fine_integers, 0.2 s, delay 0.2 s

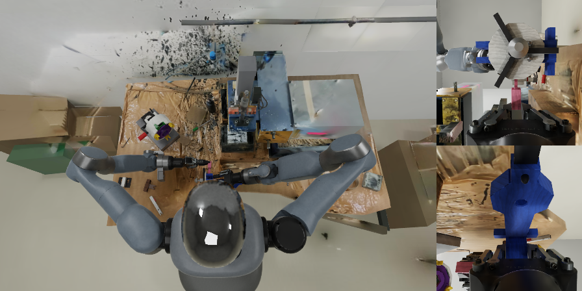R 250 32 100, 0 87 -50, -100 0 0, 34. L 338 44 130, -1 -100 0, -1 0 -100, 16. Camera -16 -15 1283, 36 1 -93, -1 -100 -1
24954,3235,9981,-15810,15850,9184,3393,33811,4427,12997,73,-22169,22065,1568

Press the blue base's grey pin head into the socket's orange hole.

24954,3235,9982,-15810,15849,9185,1792,32859,4397,12903,63,-22140,22024,0
